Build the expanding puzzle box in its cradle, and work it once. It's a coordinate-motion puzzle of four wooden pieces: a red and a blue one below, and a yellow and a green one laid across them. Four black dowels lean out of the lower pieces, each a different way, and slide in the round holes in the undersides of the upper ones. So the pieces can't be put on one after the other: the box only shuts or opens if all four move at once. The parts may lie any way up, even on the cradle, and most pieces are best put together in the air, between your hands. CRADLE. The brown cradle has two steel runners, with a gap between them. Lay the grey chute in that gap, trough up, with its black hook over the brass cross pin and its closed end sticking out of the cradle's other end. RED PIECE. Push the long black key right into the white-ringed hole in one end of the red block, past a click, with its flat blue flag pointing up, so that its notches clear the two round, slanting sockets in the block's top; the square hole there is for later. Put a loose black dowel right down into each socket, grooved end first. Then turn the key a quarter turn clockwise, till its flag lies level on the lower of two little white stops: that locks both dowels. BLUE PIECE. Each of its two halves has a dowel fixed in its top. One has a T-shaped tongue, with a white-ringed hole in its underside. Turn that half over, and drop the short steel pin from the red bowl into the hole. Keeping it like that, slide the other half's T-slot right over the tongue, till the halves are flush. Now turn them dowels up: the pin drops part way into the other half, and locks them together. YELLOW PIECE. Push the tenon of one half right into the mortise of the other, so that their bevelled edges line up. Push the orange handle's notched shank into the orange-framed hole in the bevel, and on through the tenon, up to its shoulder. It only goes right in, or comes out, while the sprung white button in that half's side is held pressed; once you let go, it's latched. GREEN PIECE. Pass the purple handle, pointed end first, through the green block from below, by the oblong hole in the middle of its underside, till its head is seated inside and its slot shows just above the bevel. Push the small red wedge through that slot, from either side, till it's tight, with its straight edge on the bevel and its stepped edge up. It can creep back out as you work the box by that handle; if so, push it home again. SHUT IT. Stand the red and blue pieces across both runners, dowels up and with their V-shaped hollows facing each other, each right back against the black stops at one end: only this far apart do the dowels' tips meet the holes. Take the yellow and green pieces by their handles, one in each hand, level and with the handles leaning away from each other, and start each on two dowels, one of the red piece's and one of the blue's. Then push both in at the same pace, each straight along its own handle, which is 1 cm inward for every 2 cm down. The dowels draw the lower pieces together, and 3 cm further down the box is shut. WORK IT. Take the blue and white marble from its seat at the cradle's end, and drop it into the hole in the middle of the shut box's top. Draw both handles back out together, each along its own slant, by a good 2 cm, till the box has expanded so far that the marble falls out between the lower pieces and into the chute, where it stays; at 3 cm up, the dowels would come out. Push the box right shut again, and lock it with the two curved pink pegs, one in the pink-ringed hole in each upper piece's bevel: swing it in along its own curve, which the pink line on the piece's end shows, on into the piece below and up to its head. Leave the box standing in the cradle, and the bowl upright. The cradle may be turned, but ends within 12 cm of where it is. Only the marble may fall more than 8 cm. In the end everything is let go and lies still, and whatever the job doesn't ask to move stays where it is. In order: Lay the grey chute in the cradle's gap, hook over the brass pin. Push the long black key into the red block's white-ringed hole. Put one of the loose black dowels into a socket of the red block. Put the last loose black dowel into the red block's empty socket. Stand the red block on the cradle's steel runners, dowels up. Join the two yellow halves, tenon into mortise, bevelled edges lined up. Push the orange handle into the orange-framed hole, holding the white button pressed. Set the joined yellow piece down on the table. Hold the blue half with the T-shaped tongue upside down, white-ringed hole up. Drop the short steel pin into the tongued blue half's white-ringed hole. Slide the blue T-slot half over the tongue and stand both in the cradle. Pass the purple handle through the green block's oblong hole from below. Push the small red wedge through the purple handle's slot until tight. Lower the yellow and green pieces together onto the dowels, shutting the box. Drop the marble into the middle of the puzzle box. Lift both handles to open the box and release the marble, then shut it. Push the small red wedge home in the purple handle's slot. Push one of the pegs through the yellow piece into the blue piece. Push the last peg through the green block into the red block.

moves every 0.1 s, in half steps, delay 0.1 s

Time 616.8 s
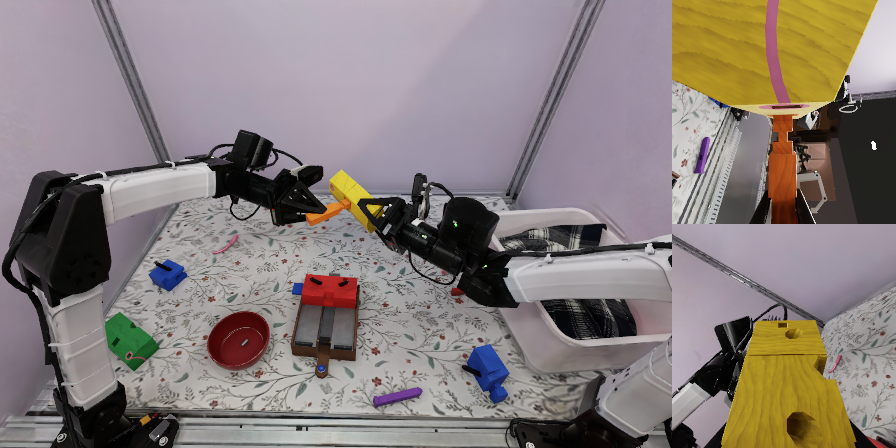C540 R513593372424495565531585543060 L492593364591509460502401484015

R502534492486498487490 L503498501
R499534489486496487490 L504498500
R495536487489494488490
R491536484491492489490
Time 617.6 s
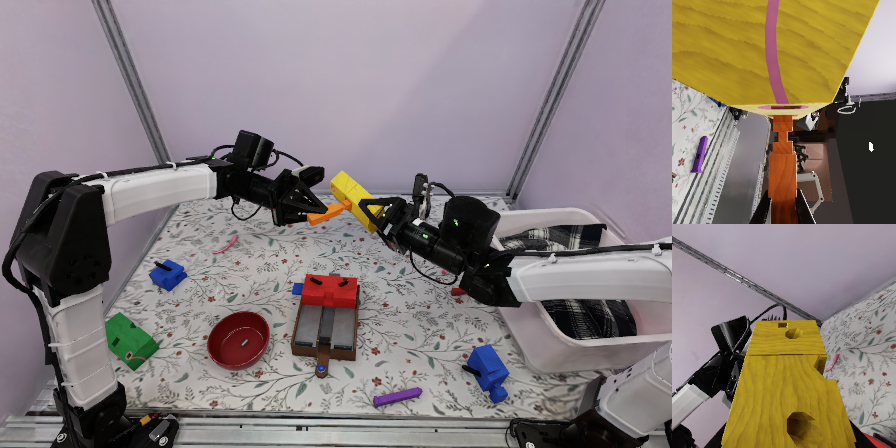C540 R513594372425497566532585541060 L493593364591509460503401486015

R479536471489486488490 L507496505
R478536469489486488490 L507496505
R476536470490486490490 L508496507506500499490
R476536470492486491490 L511496508506500499490
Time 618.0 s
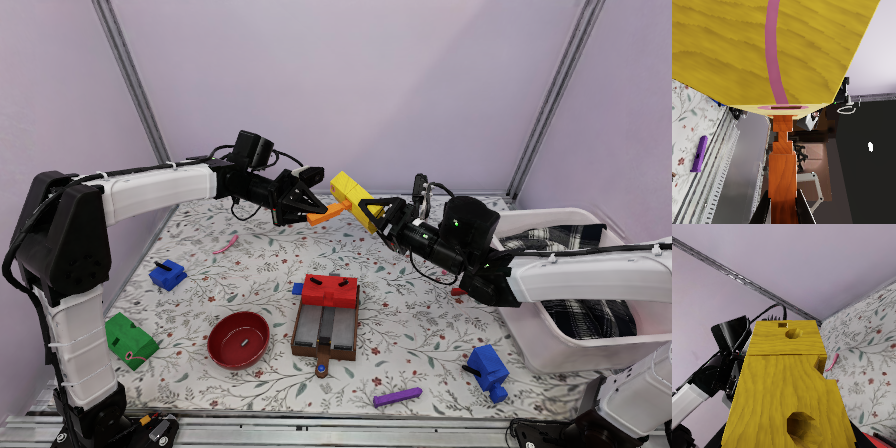C540 R513594372425497566532585541060 L493593364591509460503401486015

R475536468492486491490 L511496508506500499490
R474536469495486491490 L512496509507500496490
R473536467492486491490 L513496511507500496490
R473536467492486491490 L515496510507500496490
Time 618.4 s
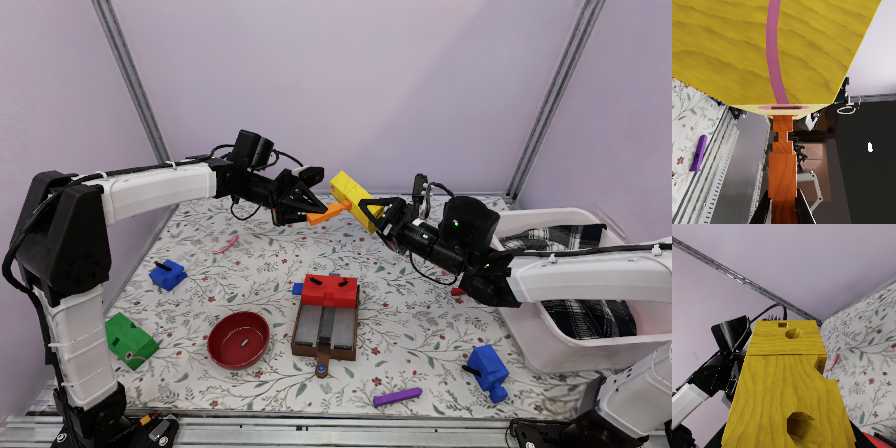C540 R513594372425497566532585541060 L493593364591509460504401487015

R473538467491486489490 L515498510508500498490
R472538465491484489490 L512498509508500498490
R472538465491484489490 L512498509508500498490
R472538465491484489490 L512498509508500498490
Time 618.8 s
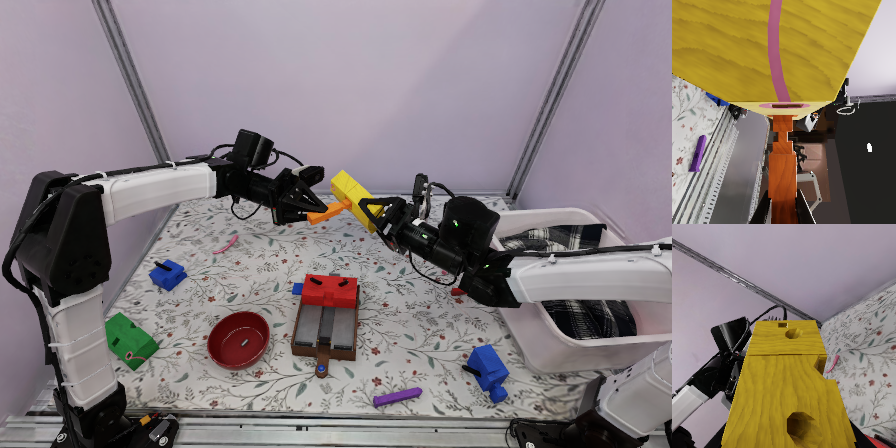C540 R513593372425496566532585541060 L493592364591509460504401487015

R472538465491484489490 L512498509508500498490
R473538467491484489490 L512498509508500498490
R473538467491484489490 L512500509508500498490
R473538467491484489490 L513498511509500495490
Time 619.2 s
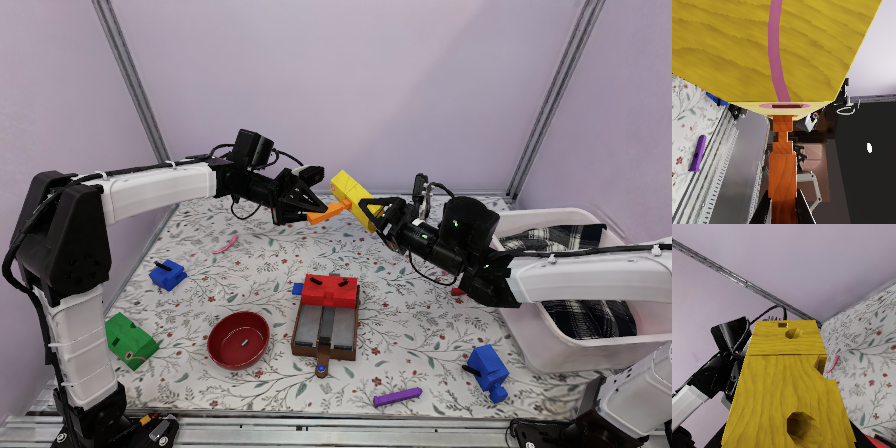C540 R513593372425496567532585541060 L493592364591509460504401487015

R475530468493486492490 L511504515506498499490
R477520472496486493490 L509510520505496502490
R480512472498486497490 L507514521504494503490
R480502472499486498490 L506520524503492505490
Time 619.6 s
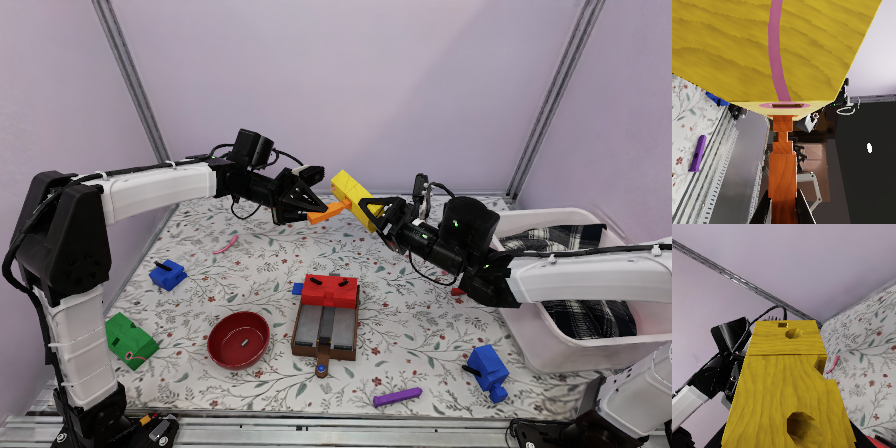C540 R513593372426496567532585541060 L493592364591509460504401487015

R481496474501488502490 L506524527501492506490
R481490474504488503490 L506526527501490506490
R483486473504488503490 L505528529500490509490
R484480475505488504490 L505532529499490510490
R484474475506488506490 L504536532497488511490
R484468475507488508490 L503538535497488511490
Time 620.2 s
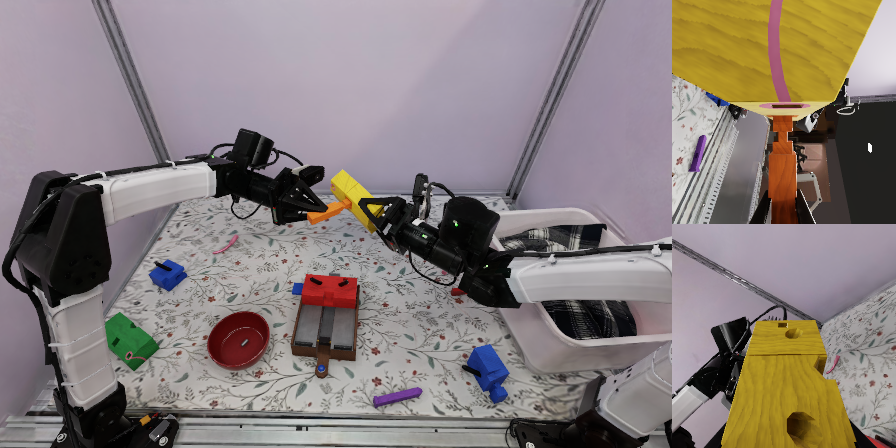C540 R513593372426496567532585541060 L493592364591509460504401487015

R484468475507488508490 L503538535497488511490
R484468475507488508490 L505538534497488511490
R485468477507490508490 L504538532497488511490
R484468475507490508490 L505538534497488511490
R485468477507490508490 L505538534497488511490
R485468477507488508490 L504538532497488511490
R485468477507488508490 L503538535497488511490
R484468475507488508490 L505538534497488511490
R484468475507488508490 L502538533497488511490
R485460474509488511490 L503542535496486514490
R485454474510488513490 L504546537497486515490
R484448472511488515490 L505550538497484515490
R483442470512488516490 L504552539495484516490
R482440469513488516490 L504554539495484516490
R484434468514488517490 L505558541494484517490
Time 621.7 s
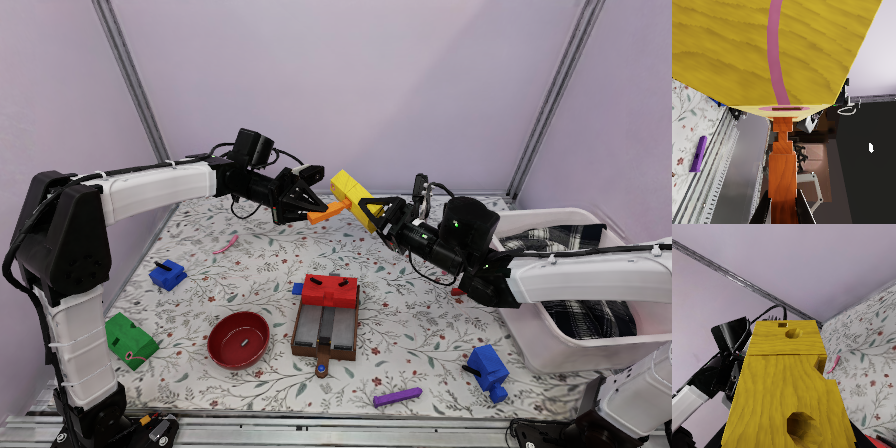C540 R513593372426496567532585541060 L493592364591509461504401486015

R484428468515486519490 L505562541495482519490
R484426468516486521490 L506562543495482519490
R484426468516486521490 L506562543495482519490
R484426468516486521490 L505562541495482519490
R484426468516486521490 L506562543495482519490
R484426468516486521490 L504562544495482519490
R484426468516486521490 L504562544495482519490
R484426468516486521490 L505562541495482519490
R484426468516486521490 L505562541495482519490
R484426468516488521490 L505562541495482519490
R485424469516488521490 L506562540495482519490
R485424469516488521490 L510564538495484519490
R485422469517488522490 L510564538495484519490
R487420468515488523490 L510564538495484519490
R487420468515488523490 L510564538497484520490
R488418470515488523490 L510566538497484520490
R488418470515488523490 L510566538496484521490
R485420469515488523490 L510566538496482521490
R487420468517488522490 L510566538493482520490
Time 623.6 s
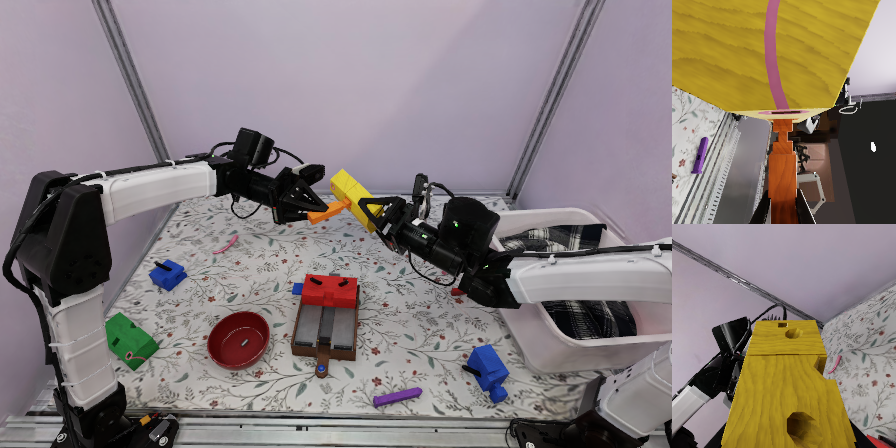C540 R513593371426495567531586541060 L493592364591509461504401485015

R488420470517488522490 L510566538493482520490
R487420468517488522490 L510566538493482520490
R485422469516488521490 L510568538493482520490
R485422469516488521490 L509568536493482520490
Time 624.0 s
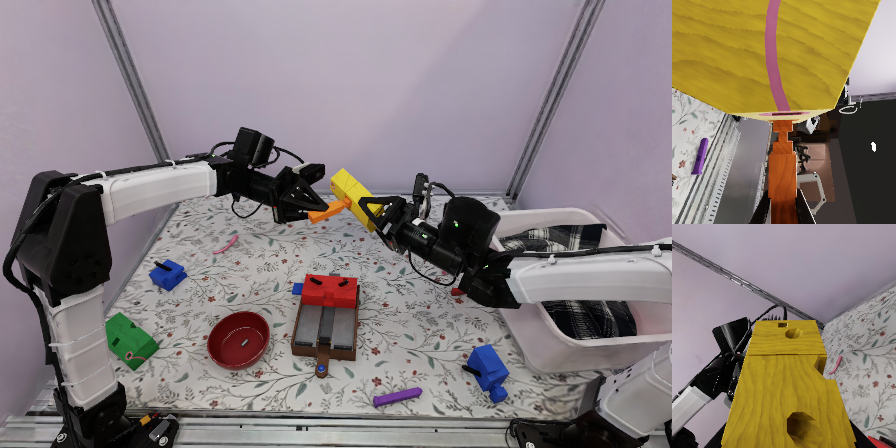C540 R513593372426495567531586541060 L493592364591509461503401484015

R485424469516488521490 L509570536491482521490
R485424469516488521490 L507570537491482521490
R484420468515486523490 L509570536494484522490
R482418464515484523490 L510570538496484521490
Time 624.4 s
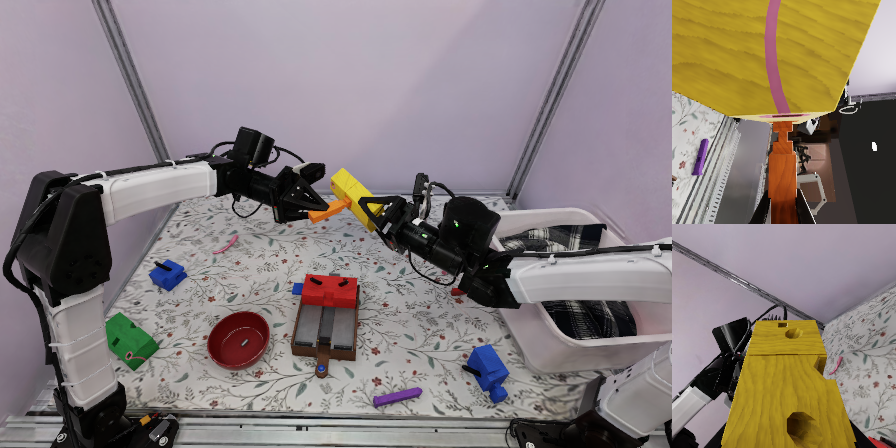C540 R513592372426495567531586541060 L493592364592509461503401484015

R484412463516484525490 L509572541494482522490
R484408463519486526490 L509576541490480524490
R480414461520484523490 L508580543491480525490
R479418459519482522490 L510584547491478528490
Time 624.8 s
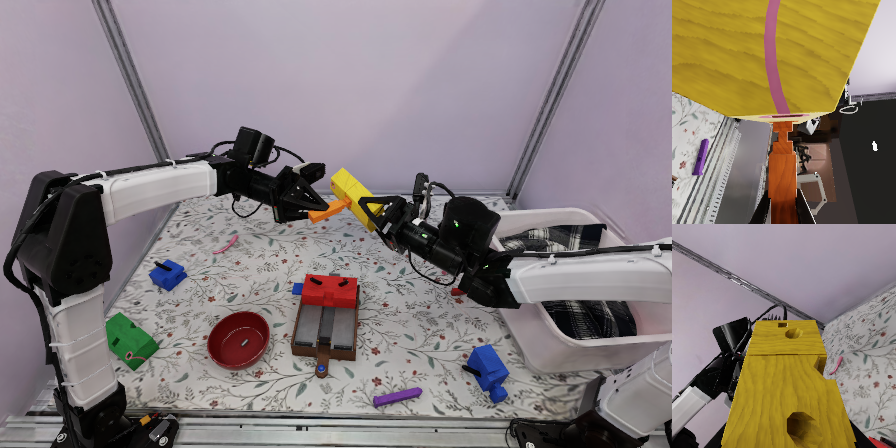C540 R513592372426495567531586541060 L493592364591509461503401484015

R476412454520480523490 L511584544490478526490
R473408448523478524490 L511584544488480527490
R472404447521478525490 L513582543489480525490
R474400446522476527490 L512580542490482524490
R473406448519478526490 L512580546495480524490
R475412452516480525490 L514580549499478523490
R475408452519480526490 L514582549496478525490
R476406454521482525490 L512584550494478526490
R475404452521480525490 L513586548490478526490
R474402450524480526490 L512586546486478528490
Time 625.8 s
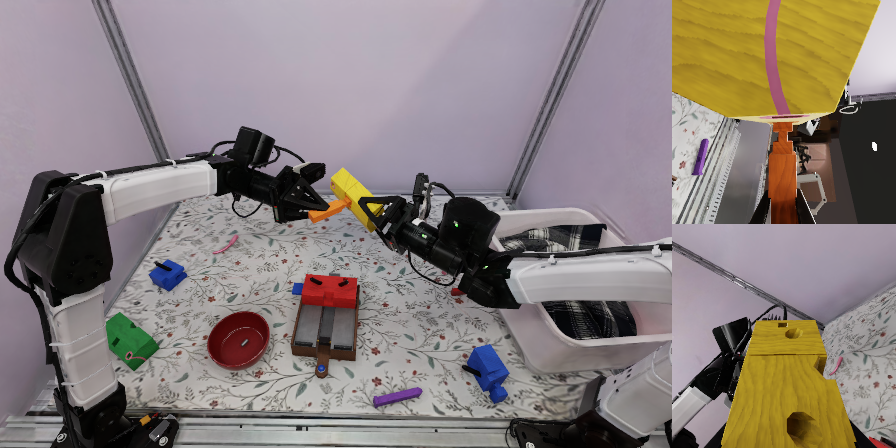C540 R513592372426495567531586541060 L493591364591509461503401484015

R471408448522478522490 L512586546490478526490
R470414446519476522490 L513584548491478525490
R470414446519476522490 L513584548492478527490
R470410446520476523490 L515582547493480524490
R470406446519476526490 L515580547495480524490
R472402447520478528490 L515580547495480524490
R473398448521478529490 L513580548495480524490
R473402448522478527490 L513580548493480524490
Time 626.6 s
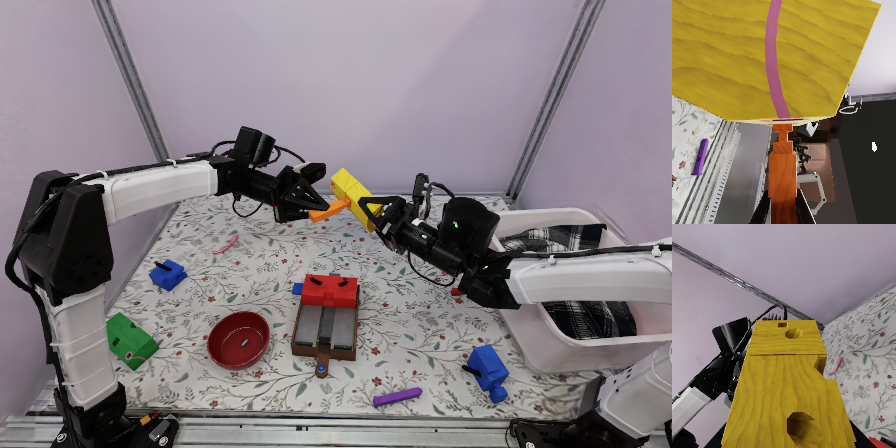C540 R513592371426495567531586541060 L494591364591509461503401484015

R471406448521478525490 L514582549493478524490
R471406448521478525490 L513582548493478524490
R471406448521476525490 L513582548493478524490
R471406448521476525490 L513584548493478524490
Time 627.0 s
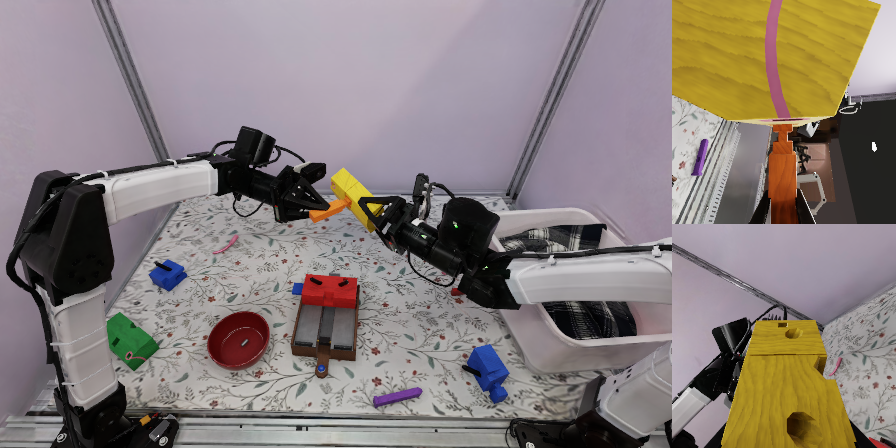C540 R513592371427495568531586541060 L494591364591509461503401484015

R471406448521476525490 L513584548493478524490
R471406448521476525490 L513584548493480524490
R471406448521476525490 L513584548493478524490
R471406448521476525490 L513582548493480524490
R471406448521476525490 L513582548493478524490
R468408442521474525490 L514582549498480524490
R463408438519470526490 L515580551499480523490
R462408436521470525490 L516582553498478524490
R460406433523470524490 L514586554494476526490
R454418430521466518490 L516590557495474528490
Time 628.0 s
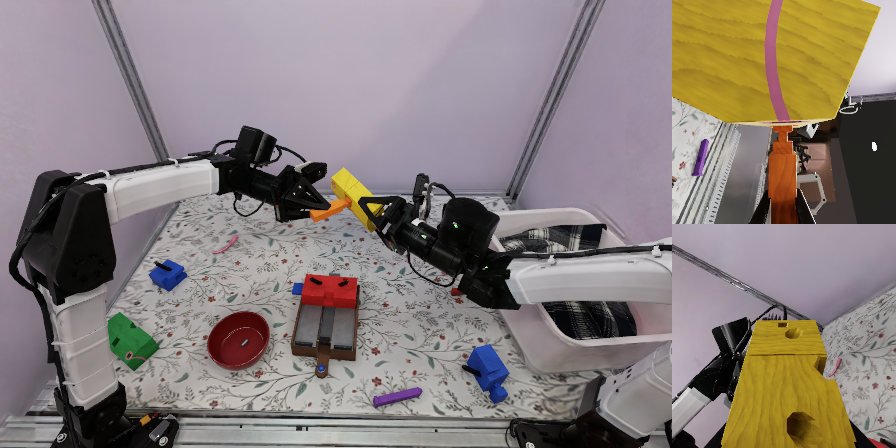C540 R513592372427495568532586540060 L494591365591510460503401484015

R449432425519464514490 L515594560497472531490
R444430417521460513490 L517594559494472531490
R440426410522456515490 L519592558493474529490
R439420408521456518490 L518588556495476528490
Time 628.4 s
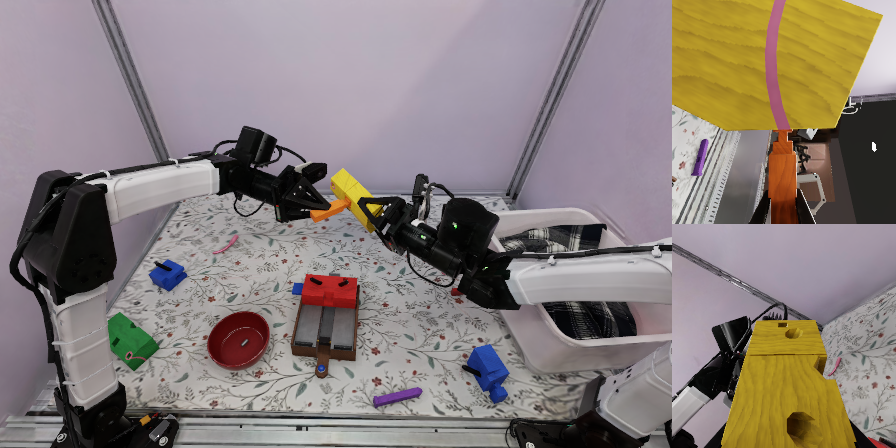C540 R513593371427495568532586541060 L494592365591510460504401484015

R441414407522454520490 L520584556498476524490
R441422411520456519490 L519584563502474524490
R441430414515458519490 L516584569507472526490
R443426415517460518490 L516588569504472528490
R444422417520462519490 L515590567500470530490
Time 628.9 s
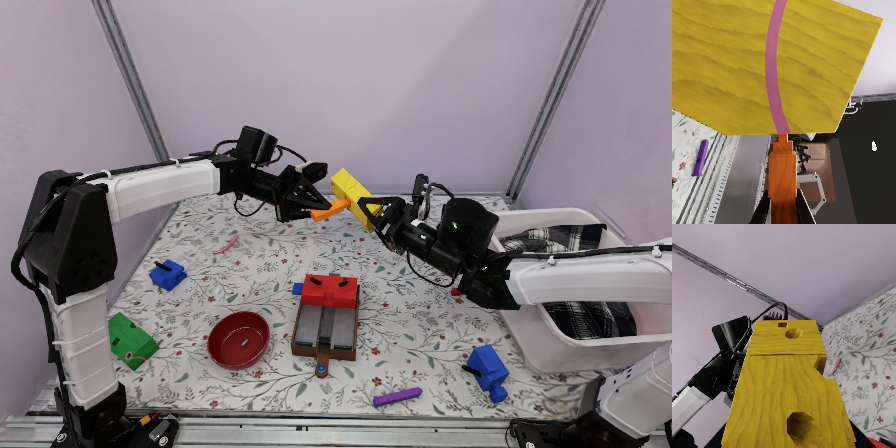C540 R513593371427495568532586541060 L494592365591510460503401484015

R443420415521460518490 L513592564494470531490
R441418411524458519490 L512594562490472531490
R439426411520456516490 L516594562494472531490
R435434408518454513490 L518592561499472528490
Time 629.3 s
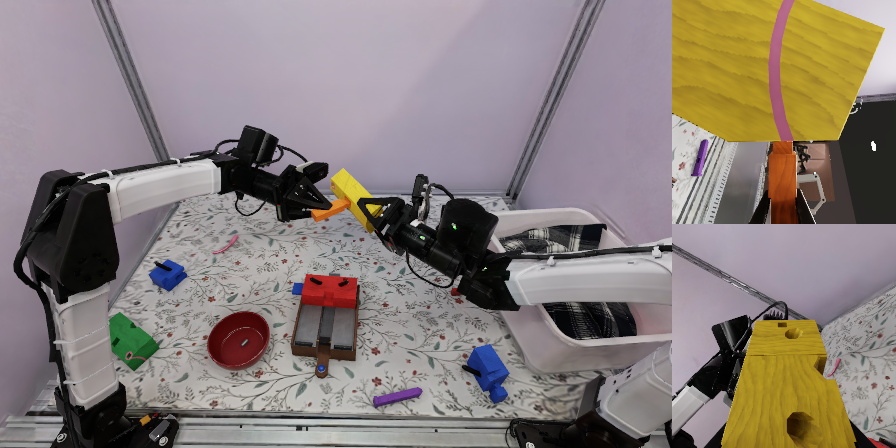C540 R513593371427495569533585540060 L495592365591510460504401485015

R437428407519454517490 L520588560501474527490
R437420407520454519490 L520584560502476524490
R440416410521456521490 L520584560502476524490
R441412411520458523490 L519584563502474524490
R442418413521458521490 L516586566501472527490
R442426416519458517490 L516590569502470529490
R442432418518458515490 L513592573502468529490
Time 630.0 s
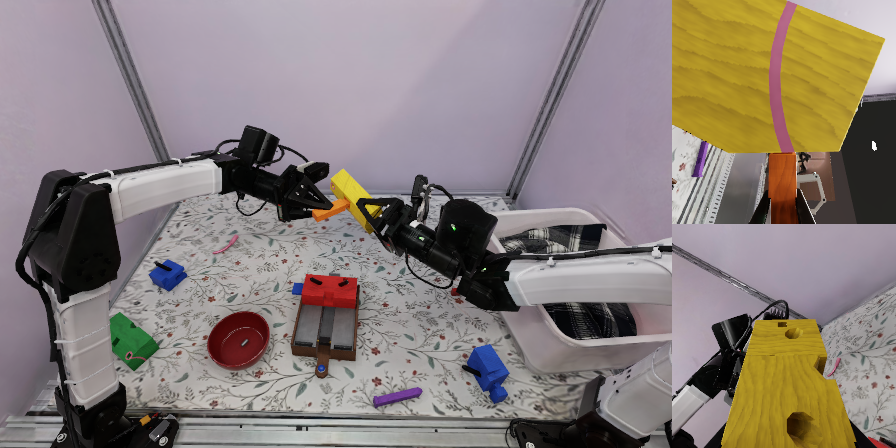C540 R512593371428495569533585540060 L495592365591510460503401484015

R442432418518460515490 L513592573502468529490
R441428414520458516490 L515592567497470531490
R440424412522456515490 L516594562493472532490
R440422412521456518490 L517592564496472530490
R439422411520454519490 L516588562498472529490
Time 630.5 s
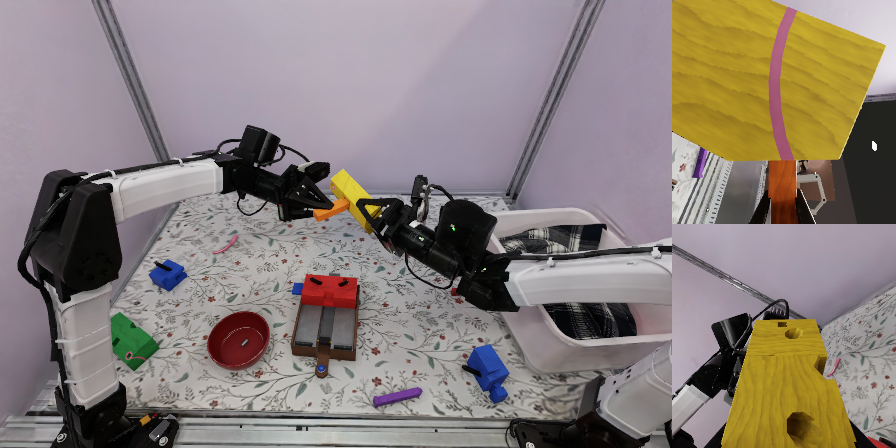C540 R512593371428495569533585540060 L495592366591510460504401484015

R439422411520454519490 L516588562499472528490
R439422411520454519490 L516588562499472528490
R439422411520454519490 L516588562499472528490
R439420411520456519490 L516588562499472528490
R440420412520456519490 L516588562499472528490
R440422412520456519490 L516588562499472528490
R442420413520456519490 L516588562499472528490
R442420413520456519490 L516588562499472526490
R442420413520456519490 L515588563499472526490
R443420415520456519490 L515588563499472526490
R443422415520456519490 L514588561497472527490
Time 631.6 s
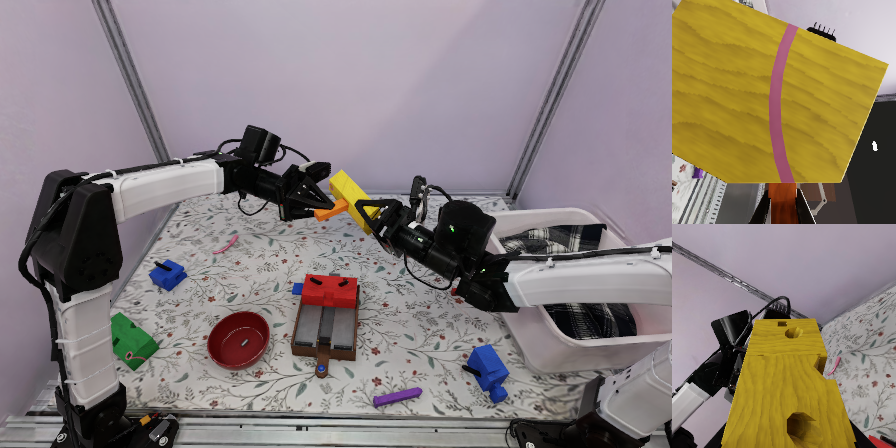C540 R512593370427495569533585541060 L496592366591510460504401484015

R443422415520456519490 L514588561497472527490
R443420415518456520490 L515588563500474525490
R442420413518456520490 L515586563503474526490
R443418415519456522490 L515588563501472527490
R444414417521458521490 L514590566499472528490
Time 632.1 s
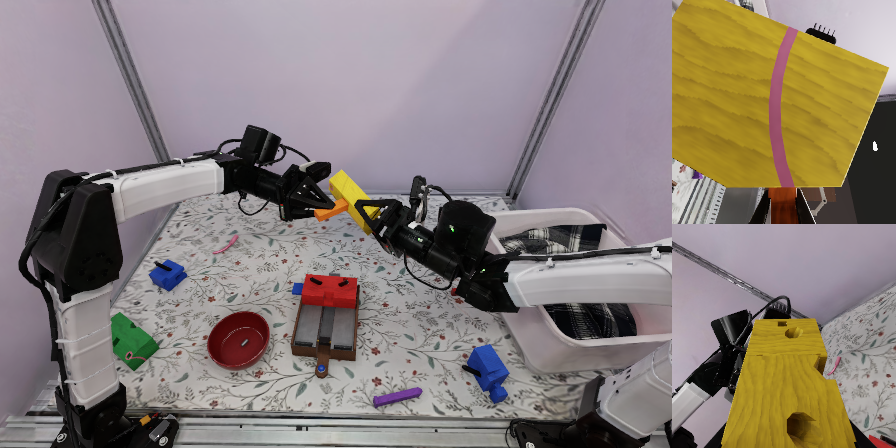C540 R512593370427495569533585541060 L496592366591510460504401484015

R442426416519458517490 L515592567499470531490
R439434415519458514490 L516596569500468532490
R437432412519456514490 L516594566499470531490
R436428405520452516490 L516594565498470529490
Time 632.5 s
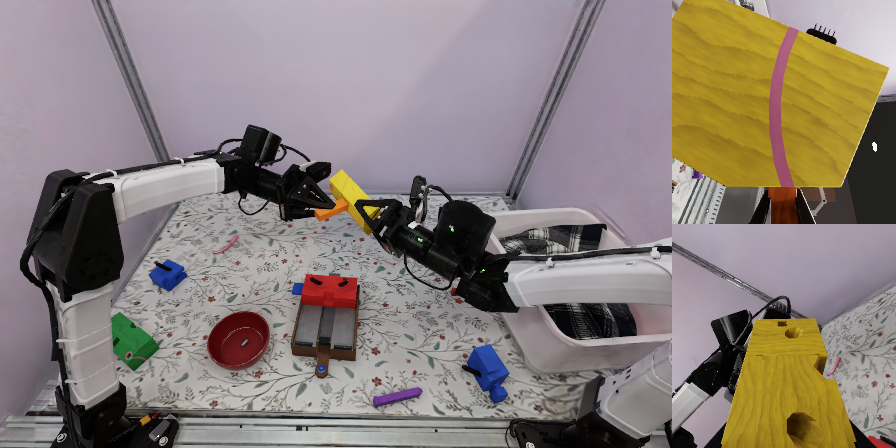C540 R512593370428495569533585541060 L496592366591510460504401484015

R435422404520452519490 L516588562499472528490
R436416403521452521490 L518586561500474525490
R436422405518452520490 L518584565505472525490
R438428409515454519490 L518584570509472525490
R436430410515454519490 L518584570509472525490
R439426411517456518490 L517586571506470527490
R439422411518456520490 L513590573502468529490
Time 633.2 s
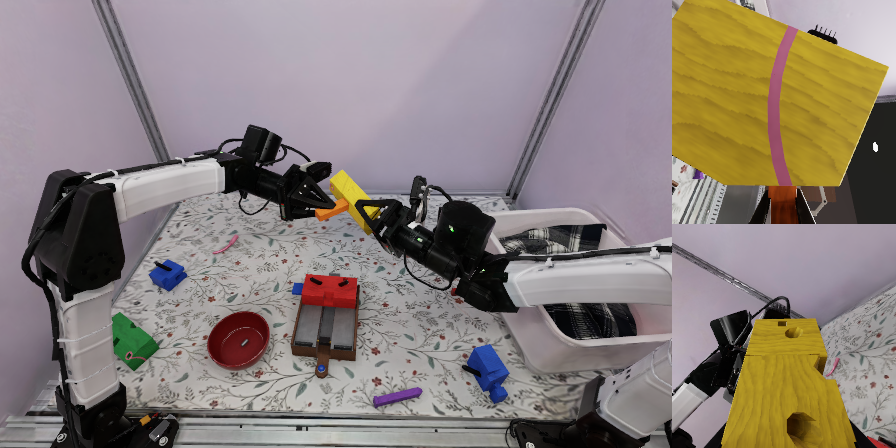C540 R512593370428496569534585541060 L496592366591510460504401484015

R438422409520454519490 L513592568498470529490
R437420407521454518490 L516594565494470531490
R436422405520454519490 L517590564498470529490
R433424405520452519490 L518588565501472527490
R433424405520452519490 L516588566503472526490
R433424405520452519490 L516588566503472526490
R434424406520452519490 L516588566503472526490
R436424405520452519490 L516588566501472527490
R434424406520452519490 L518588565501472527490
R433424405520452519490 L518588565501472527490
R433424405520452519490 L518588565501472527490
R433424405520452519490 L518588565503472526490
R450422427518464520490 L512584562499472526490
R465420446517474522490 L508580560496474525490
R465420446517474522490 L508580560496474525490
R476420461517482522490 L505576554495476524490
R484418472515490523490 L503572551492476523490
R492418482515494523490 L504570548489478522490
R492418482515494523490 L503570546489478522490
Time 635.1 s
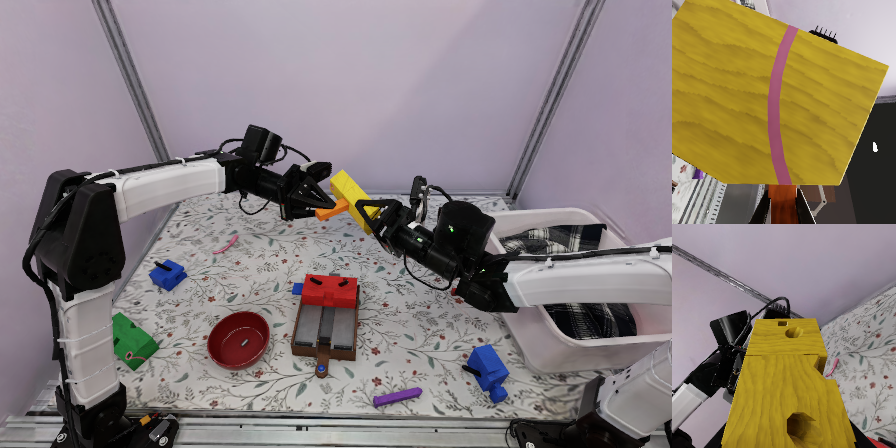C540 R512593371428496570534585540060 L496592366591510460505401484015

R498418488515498526490 L504570544488480520490
R501418493515502526490 L502570540488480520490
R505418497515504526490 L501568538487480521490
R507420501514506524490 L500568537487482521490
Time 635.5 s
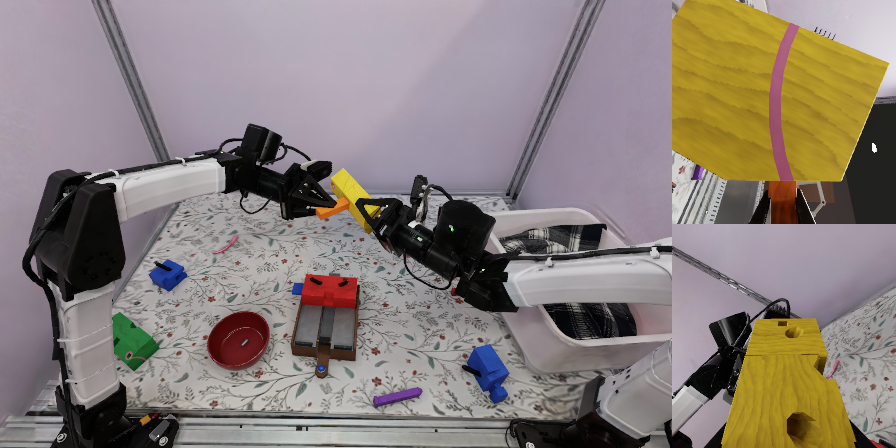C540 R512593371429495570534585540060 L497591367591510461504401485016

R509420504514508524490 L499568535486482519490
R514420508514510524490 L498568533484482520490
R517420514515512526490 L497568531484482520490
R516420512514512524490 L497568531484482520490
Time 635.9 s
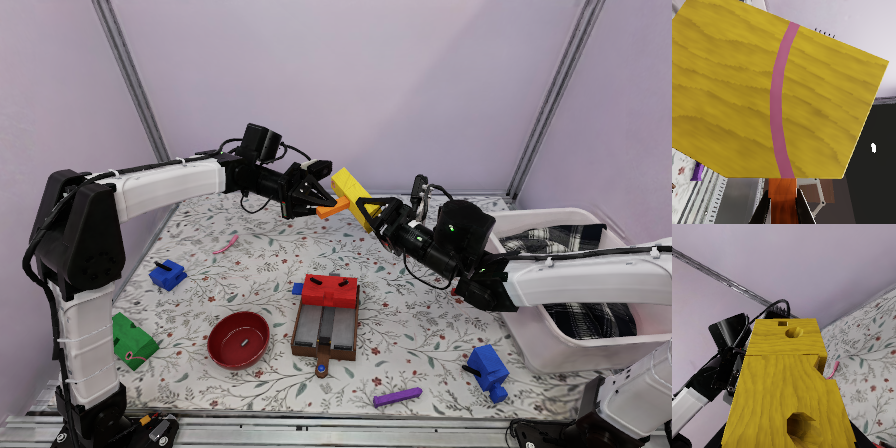C540 R512592371430495571534585540060 L497591367591510461504401485016

R516420512514510524490 L497568531484482520490
R515418510515510526490 L496566530484482520490
R515418510515510526490 L496566530484482520490
R515418510515510526490 L496566530484482520490
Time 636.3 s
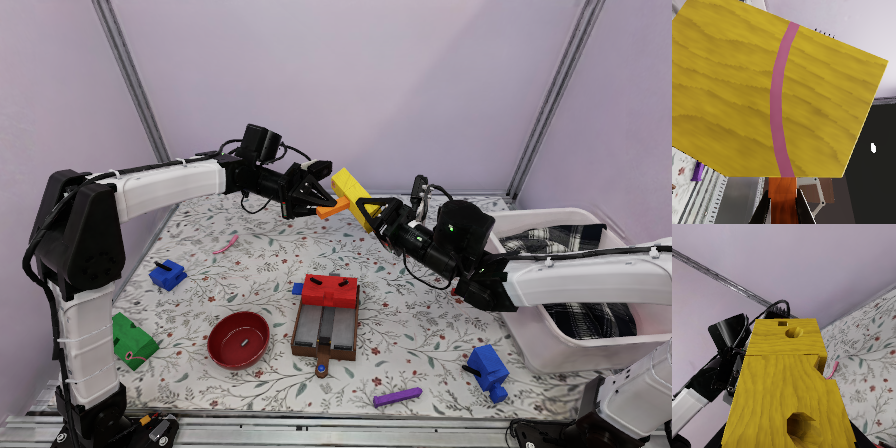C540 R512593371430495571534585540060 L497591367591510461504401485016

R515418510515510526490 L496566530484482520490
R515418510515510526490 L496566530484482520490
R515418510515510526490 L496566530484482520490
R515416510515510526490 L496564530484482520490
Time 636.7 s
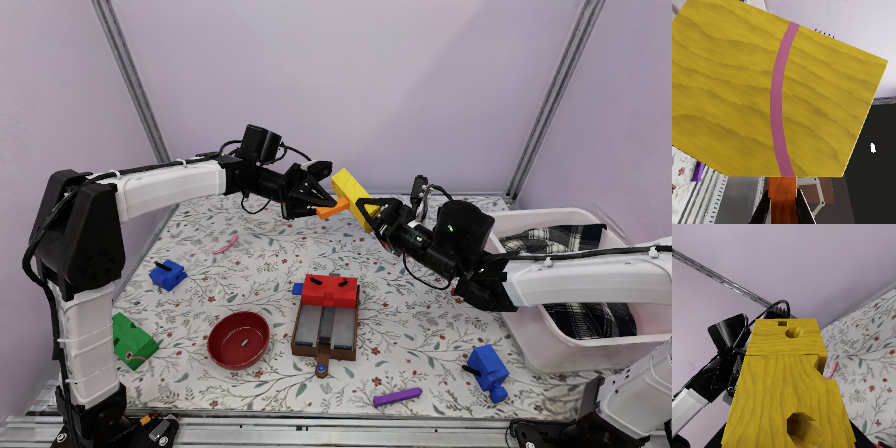C540 R512593371430495571534585540060 L497592367591509461504401485015

R517416509515510526490 L496564530485482522514
R517416509515510526490 L498564529485482522514
R515416510515510526490 L496564530485482522513
R525416520515516526490 L493560520481488520500
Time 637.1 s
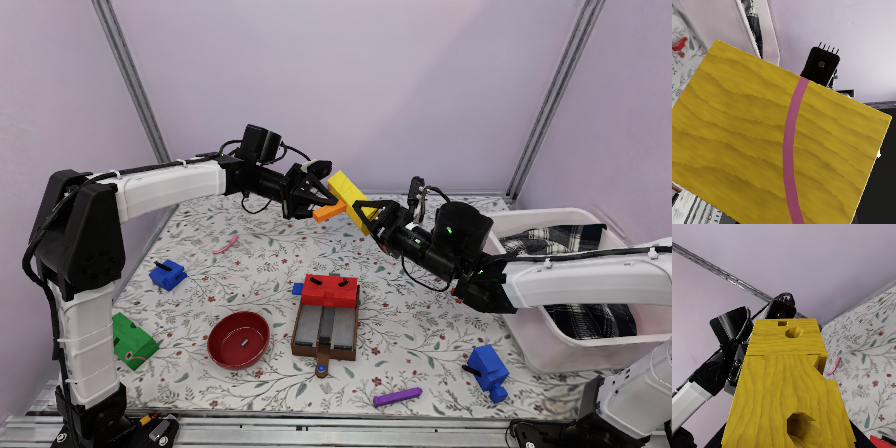C540 R511593370428495569533585540060 L497592368592511463505401484027

R536416532515520526490 L494558517480490518500
R536416532515520526490 L494558517480490518500
R536416532515520526490 L494558517478490519500
R536416532515520526490 L494558517478490519500
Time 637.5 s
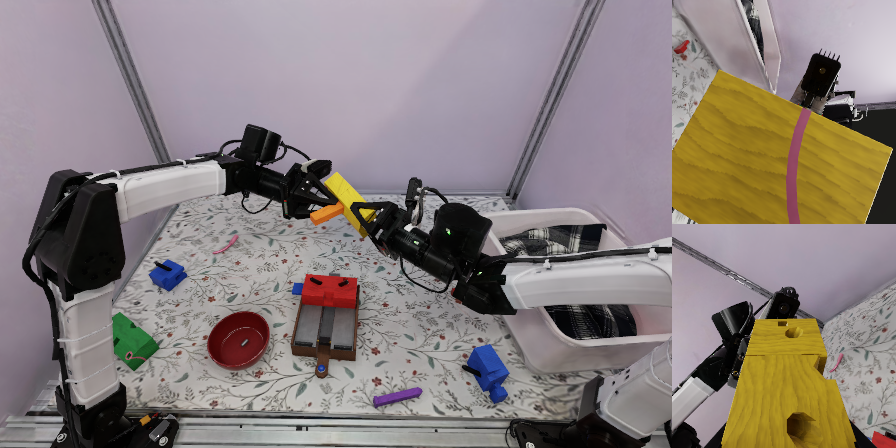C540 R510593368427495568533585541060 L497593369593512464506402482028

R536416532515520526490 L494558517478490519500
R535418531515520526490 L494558517478490519500
R531420526514518524490 L493560516477490520500
R529426523514516524490 L493564516477490520500
R531428522513516523490 L492568514475490521500
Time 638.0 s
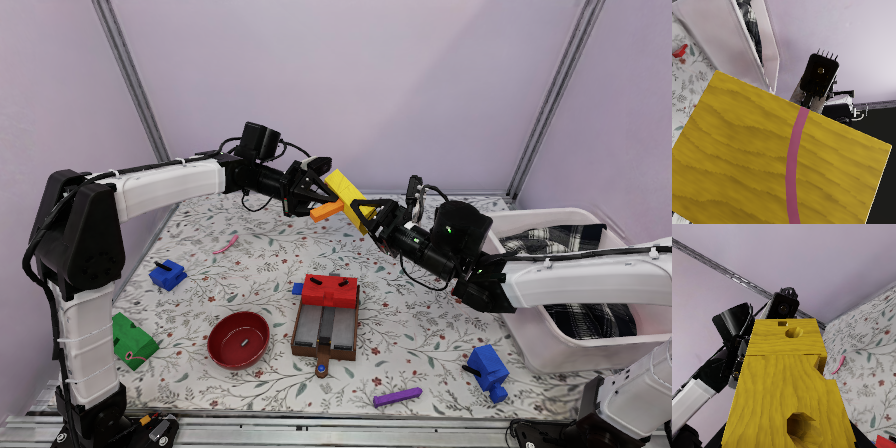C540 R510592369427494568532585541060 L497591369593511464505402481028

R531428522513516523490 L492568514475490521500
R531428522513516523490 L492568514475490521500
R531430522513516523490 L492568514475490521500
R531430522513516523490 L492568514473490522500
R530428520514516524490 L492566514472490520500
R530428520514516524490 L492564511474490519500
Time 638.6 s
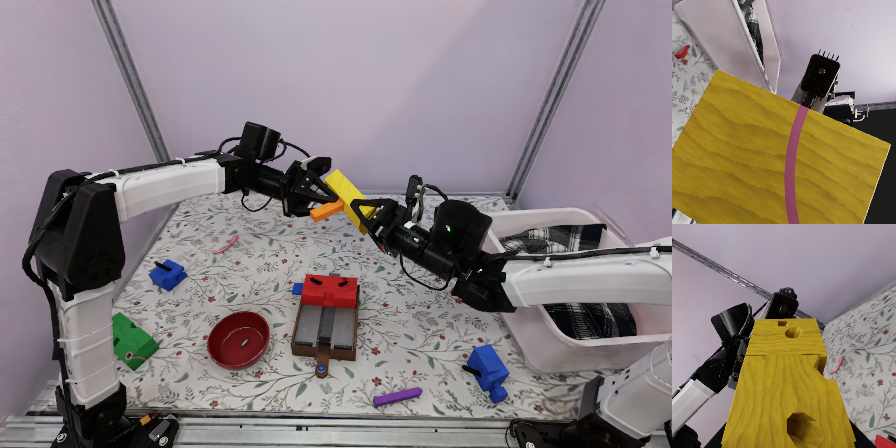C540 R510592369427495568532585541060 L497592369593512465505402481028

R530426520514516524490 L492562511476492518500
R529426518514516524490 L492562511476492518500
R529424518514516524490 L491560509476492518500
R529424518514516524490 L491560509476492518500
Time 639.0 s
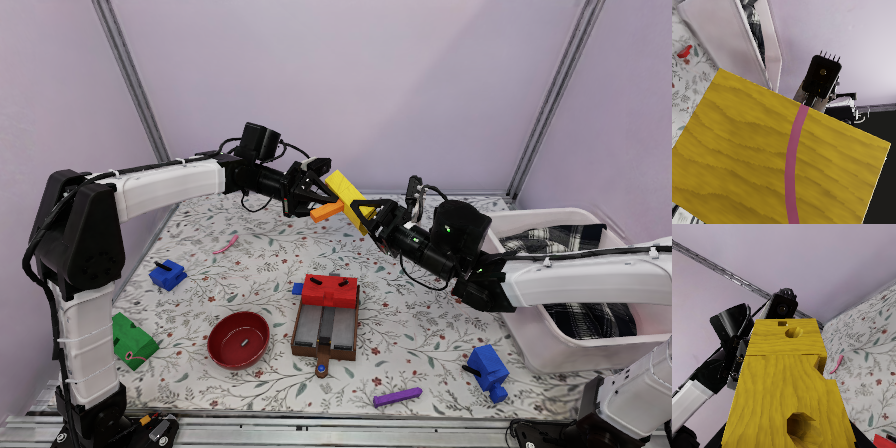C540 R510592369427496568533585540060 L497592370593512465506402481028

R529424518515516523490 L491560509475492516500
R529424518516514525490 L491560509475492516500
R529424518516514525490 L491560509475494516500
R528422517516514525490 L491558508477494515500
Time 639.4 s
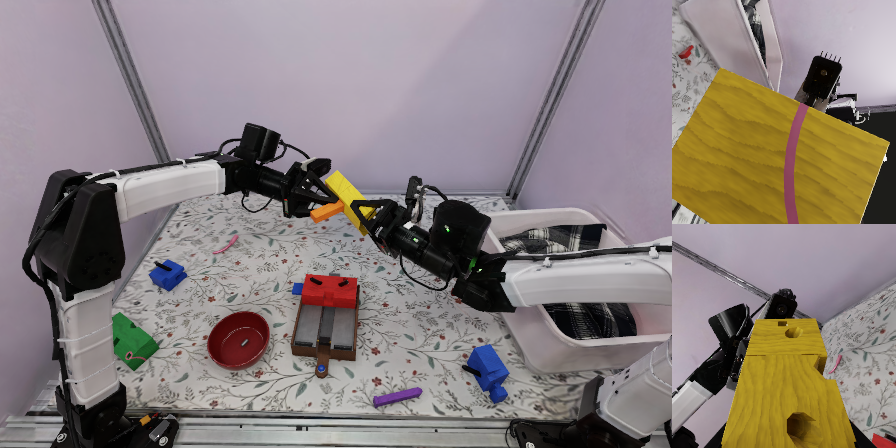C540 R510593369427496569533585540060 L498593370593513466506402481028

R528420517516514525490 L492556507477494515500
R528420517516514525490 L492556507477494515500
R528420517516514525490 L492556507477494515500
R528420517516514525490 L492556507477494515500
R528420517516514525490 L487556510477494515500
R528420517516514525490 L481552511477494515500
R528418517517514527490 L468544516481494515500
R527416515517514527490 L453538519484494513500
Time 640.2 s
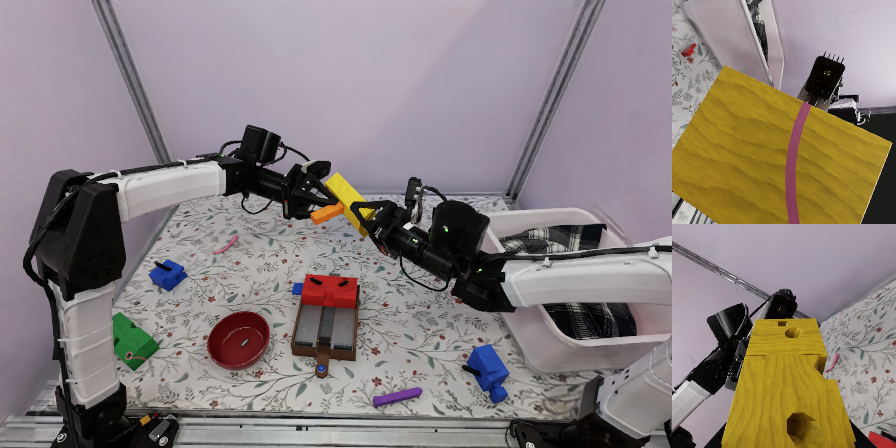C540 R510594369427498569534585539060 L497594370593513466508402483029

R527414515518512529490 L442530523491494512500
R526412513520512528490 L437524522500494512500
R524414510520510528490 L443516513515494510500
R513464495510504513490 L459486493533500502500
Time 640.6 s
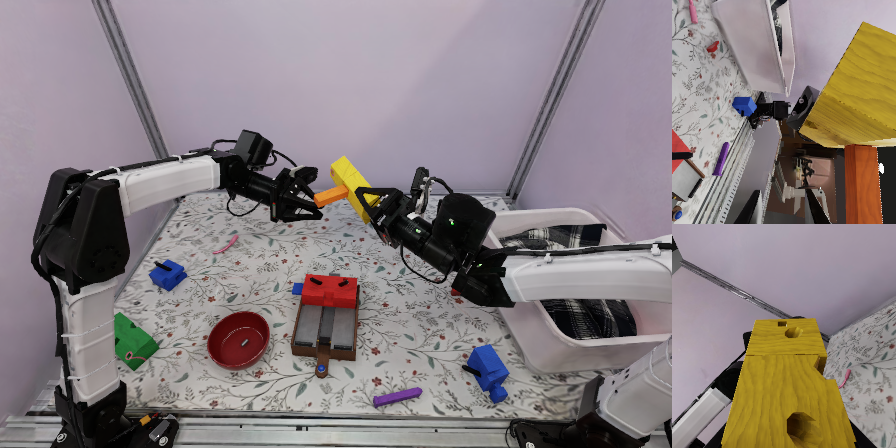C540 R512585373432487572528586542060 L489600374594518470515402488029

R503508489 L476462474549506498500
R500526491496498493490 L482448469559506495500
R497530490495496491490 L486436462567506492540
R497530490495496491490 L488434458570506490540
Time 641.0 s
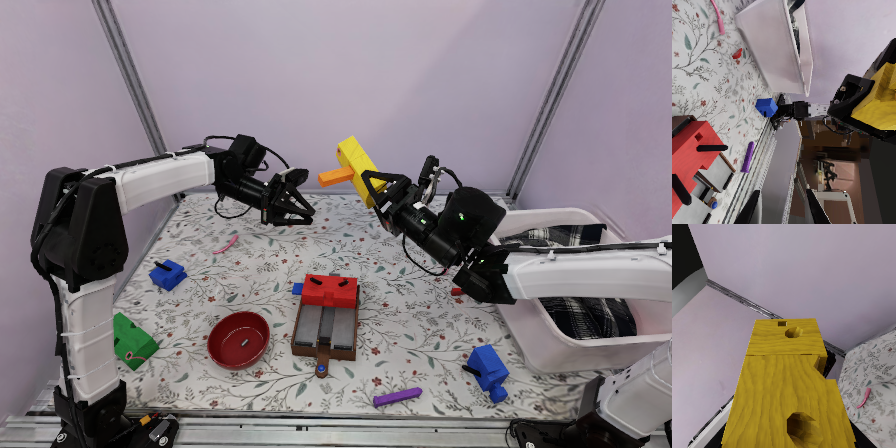C540 R514579373435479573523586545060 L485602374593527473520406473036

R496532489495496491490 L490440462570506490540
R496532489495496491490 L494448469571506492528
R496530489495496491490 L496454472570506493521
R496532489495496491490 L496454472570506493508
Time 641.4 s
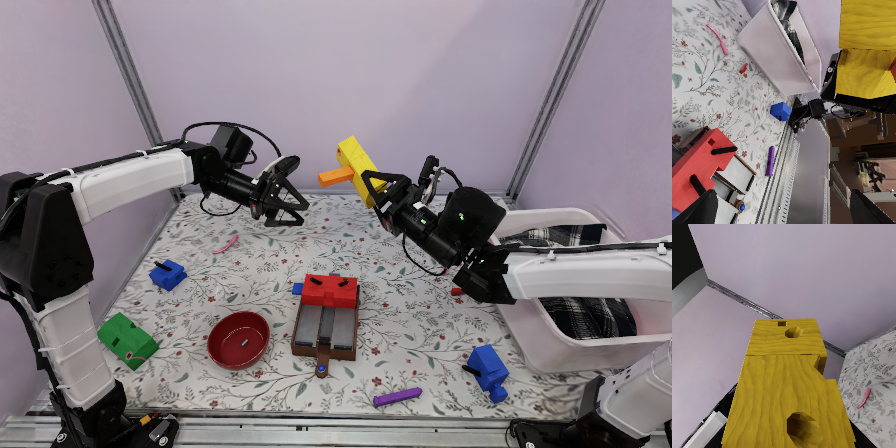C540 R514579373435479573523586545060 L482598370592533480519415450087

R496532489495496491490 L494452473571506492500
R497532490495496491490 L494448473573506491500
R497530490495496491490 L495448475574506493500
R496532489495496491490 L496448477574506493500
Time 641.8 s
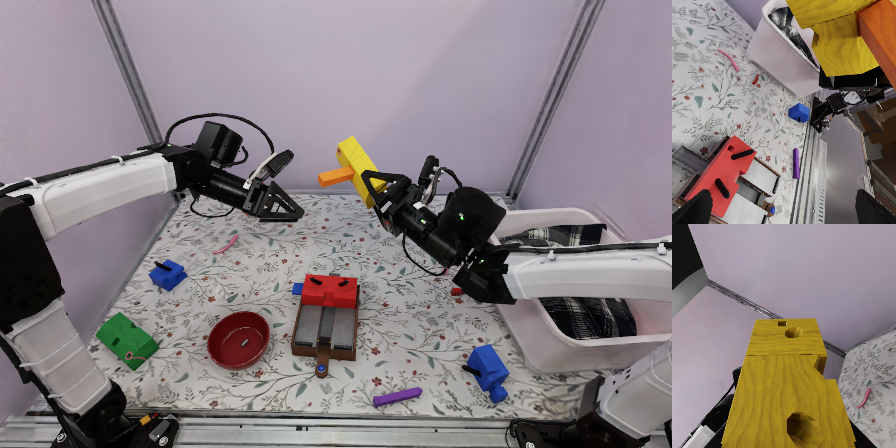C540 R514579373435479573523586545060 L480597367592538491520435427094

R491528484492494491490 L498448476574506493500
R489524481491490491490 L496450477572506494500
R485516474482486492490 L496450477572506494500
R482510469476482493490 L496448477572506494500
